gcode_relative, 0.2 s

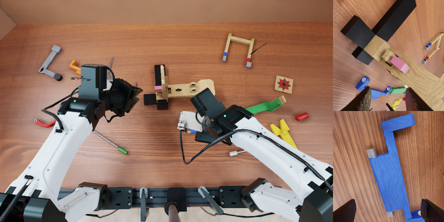R 236 -101 78, 20 7 -98, 96 -20 18, 66. L 328 124 155, 43 -55 -72, 63 -39 67, 35. Camera 62 30 787, 31 0 -95, -1 -100 0

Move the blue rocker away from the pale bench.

T1 G91 G1 X1.5 Y-10.4 Z-7.8 A-3.8 B4.1 C5.5 S67.2
T2 G91 G1 X-5.2 Y6.4 Z2.8 A3.0 B-6.8 C-3.2 S35.8
